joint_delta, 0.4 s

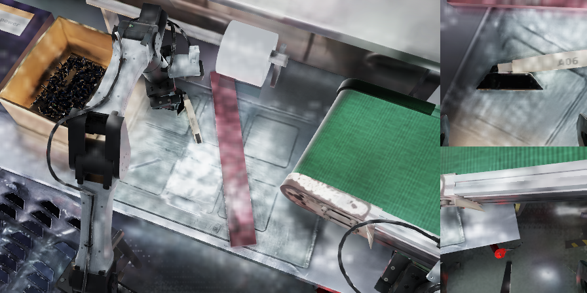R joints -13 77 99 -84 -6 -11, 276 -275 316, 49 0 -87, 0 -100 0, 98. L joints 19 134 121 -70 12 68, 471 350 81, 18 -17 -97, -77 -64 -3, 97. Camera 15 -51 1154, 33 19 -92, 50 -86 0

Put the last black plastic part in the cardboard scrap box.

L500527498509506507501
